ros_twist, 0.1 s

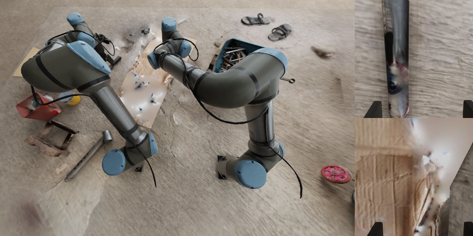R 670 131 85, 2 9 -100, -26 -96 -10, 88. L 711 622 69, -1 -1 -100, -44 -90 2, 87. Camera 70 -1 764, 30 5 -95, 8 -100 -3

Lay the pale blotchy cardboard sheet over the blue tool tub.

right_twist: {linear: {x: 0.005, y: 0.000, z: -0.133}, angular: {x: 0.00, y: 0.00, z: 0.00}}
right_gripper: {position: 0.088}
left_twist: {linear: {x: 0.089, y: -0.259, z: -0.040}, angular: {x: -0.05, y: 0.01, z: 0.04}}
left_gripper: {position: 0.088}
